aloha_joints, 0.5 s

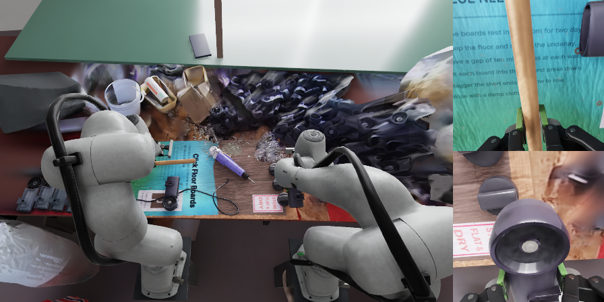R joints -3 -23 22 -169 16 137 0, 262 -229 105, -18 -2 -98, 10 -100 0, 57. L joints -8 7 20 -153 -6 159 102, 403 407 44, -2 1 -100, -99 -11 1, 21. Camera -120 40 1146, 48 2 -88, 2 -100 -1
[-0.139, 0.129, 0.343, -2.665, -0.101, 2.775, 1.783, 0.24, -0.052, -0.393, 0.391, -2.952, 0.272, 2.392, 0.008, 0.65]

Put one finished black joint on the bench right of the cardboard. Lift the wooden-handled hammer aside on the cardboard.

[-0.102, 0.214, 0.285, -2.652, -0.218, 2.851, 1.870, 0.00, -0.338, -0.369, 0.157, -3.010, -0.005, 2.485, -0.348, 0.20]
